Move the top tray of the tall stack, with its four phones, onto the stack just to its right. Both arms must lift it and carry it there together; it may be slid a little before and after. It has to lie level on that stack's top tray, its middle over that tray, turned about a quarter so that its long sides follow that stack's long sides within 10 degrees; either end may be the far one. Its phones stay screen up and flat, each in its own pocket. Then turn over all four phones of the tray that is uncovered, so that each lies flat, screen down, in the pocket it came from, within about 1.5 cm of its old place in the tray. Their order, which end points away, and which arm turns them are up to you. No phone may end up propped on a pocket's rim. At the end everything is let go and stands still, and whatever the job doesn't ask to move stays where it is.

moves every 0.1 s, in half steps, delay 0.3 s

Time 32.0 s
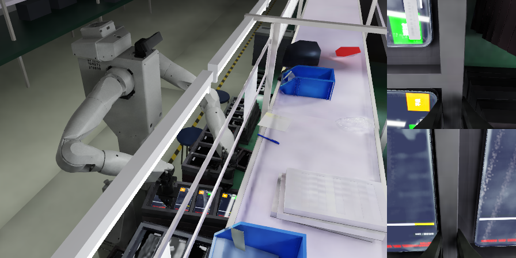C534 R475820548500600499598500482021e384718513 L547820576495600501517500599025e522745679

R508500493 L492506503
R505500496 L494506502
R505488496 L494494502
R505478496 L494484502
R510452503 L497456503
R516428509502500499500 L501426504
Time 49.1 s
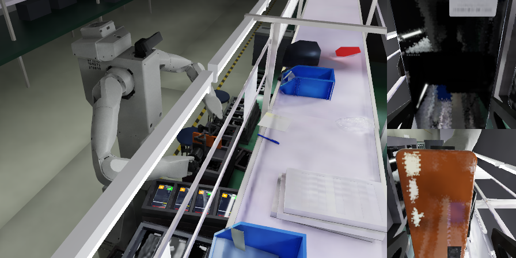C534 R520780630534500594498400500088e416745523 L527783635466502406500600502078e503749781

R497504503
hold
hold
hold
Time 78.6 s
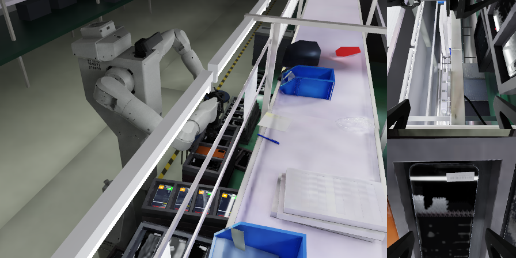C534 R535806678500600499532501595075e489744580 L552783729535500406500600500089e470703818

R491508503496502501500
R479516507494502502500
R477522506494500502500
R477524506495500504500
R484522497497500503505
R492520494500500500505
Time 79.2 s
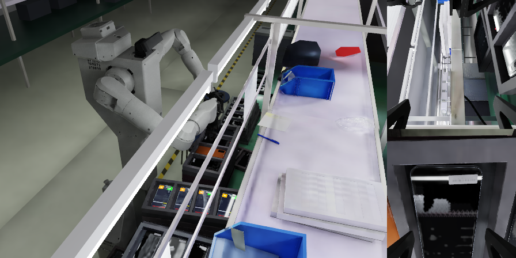C534 R533808678500600497533503594075e489744581 L552783729535500406500600500089e470703818

R498512494
R498510494500502500506
R499510496500502500506
R498512501e491518503
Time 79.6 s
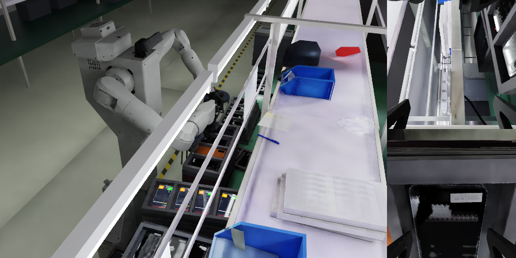C534 R531812679499600495533505594079e488746582 L552783729535500406500600500089e470703818

R497516499e489522506
R496518499
R499514503504500501500
R501512504508500497500
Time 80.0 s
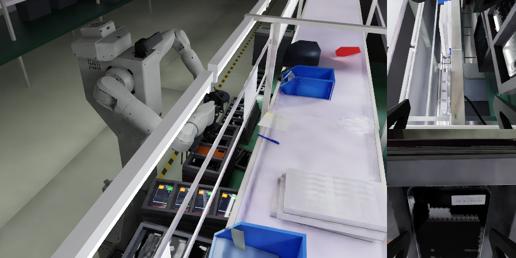C534 R531813678500600496533504594084e487747582 L552783729535500406500600500089e470703818

R501512504506500498500
R501512502
R497506499e492514501
Re492512501
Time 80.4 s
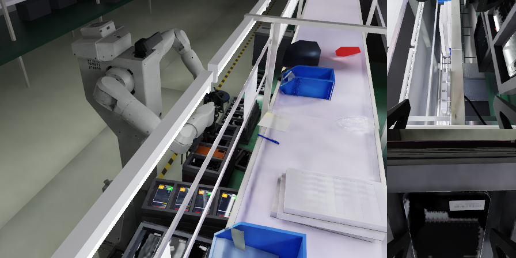C534 R531815679500600498533502594084e486749582 L552783729535500406500600500089e470703818

R496504501
hold
hold
R501500497500500500480
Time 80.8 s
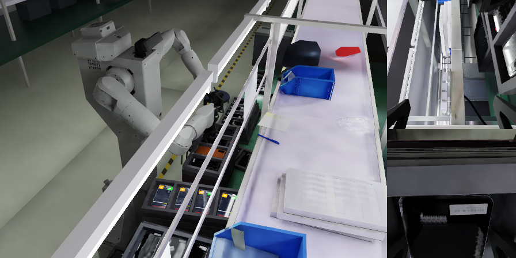C534 R531816679501600499533501594084e484751582 L552783729535500406500600500089e470703818

R502500499500500500480
R501500502502500499487
R499500503502500499487
R499502503502500499487
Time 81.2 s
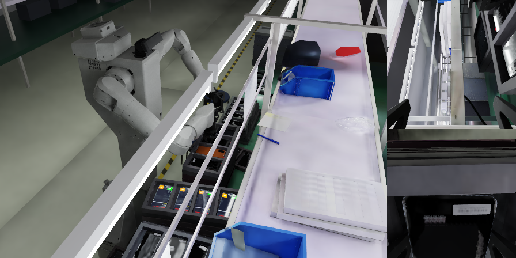C534 R531816679500600498533502594078e484751582 L552783729535500406500600500089e470703818

R501498504 L499500496
R503494503 L497500491500502500500
R503484503 L493500481500506500500
R506476504 L493498473500508500500
R505468502 L490496459498512501500
R504462501 L487496452498514501500
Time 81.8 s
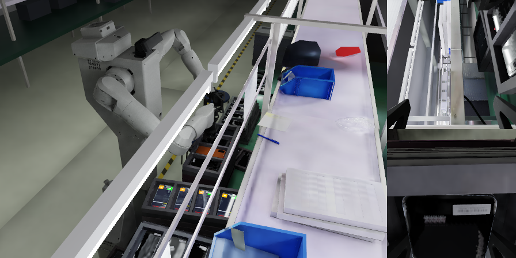C534 R531816679500600499533501594078e484751581 L552784729535501406500600500089e471703818

R505454496 L489492445497514499500
R507450495503500497490 L488490441497516499500
R502454489514500493490 L488492441499516498500
R502462480524502489490 L488492441499516498500
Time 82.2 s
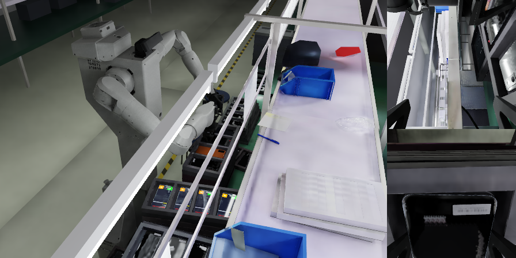C534 R530812680499600500533500595078e484750581 L549785723528501404499600501089e472705817

R498474469528502490490 L488490443497516499500
R497480463531502487490 L488492441498516501500
R490484465532502489490 L486494441498516501500
R489482468532500489490 L486490441497518499500
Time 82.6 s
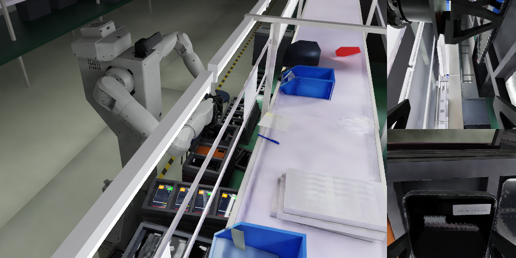C534 R531804680505599514532486594078e482749574 L546784712518501402499600501089e476709815

R493480468534500488490 L486492441497518499500
R491478469534502488490 L488490441497516499500
R491478469533502486490 L488492441499516498500
R491480469533502486490 L486492441499516498500e516534484
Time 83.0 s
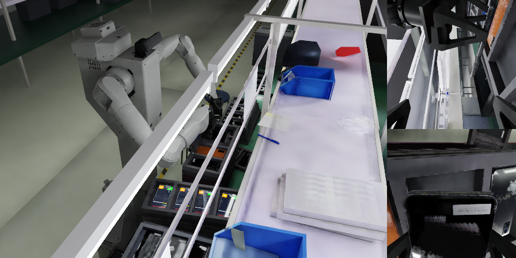C534 R529801675513592538530460587078e470753559 L543784702508501400499600501089e480713813

R491480469534502488490 L486490443497516499500e516536484
R492480471534500488490 L478498442499518503500e517540481
R490482472532500489490 L465514438502520506500
R490480472532502489490 L468512439499518504500
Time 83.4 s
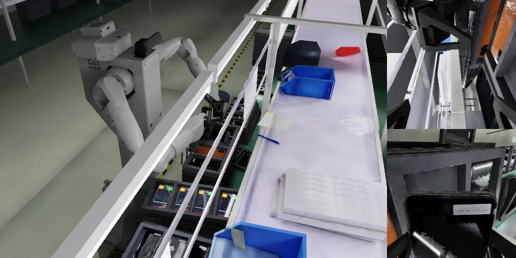C534 R528795671521577560525436572078e456755548 L543782692498501400501600501089e484717810

R491478474534502488490 L479498442498516501500
R491478474534500488490 L484494444497516499500
R491480474534500488490 L488490443497516499500
R493480473534502488490e439520490 L488490443497516499500
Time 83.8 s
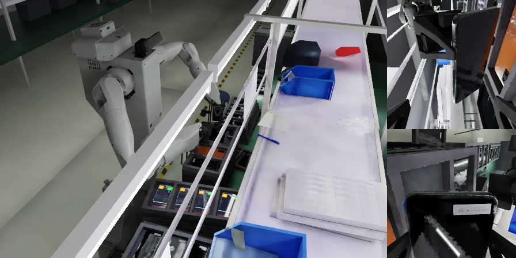C534 R526792666528557577519418554078e442758540 L537783681486501401499600501089e488724806

R493482475534502488490e444522497 L490490446499514498500
R491484480532500489490 L490492455499512498500
R489496487519500493490 L496490470497510499500
R495488487519500493490 L498494475497508499500
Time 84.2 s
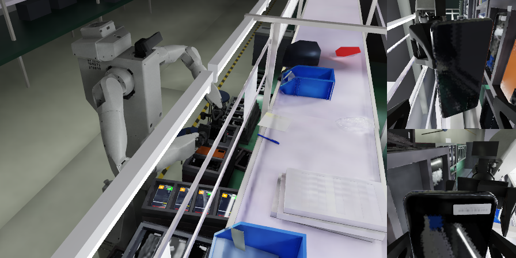C534 R525786662532532589510405530078e431760537 L534783671476501403499600501089e492729801

R501474485526500489490 L498494477499506498500
R503478484520502491490 L497492480
R499490490513502495490 L498492484500504500500
R497488492513500495490 L499492485500506500500
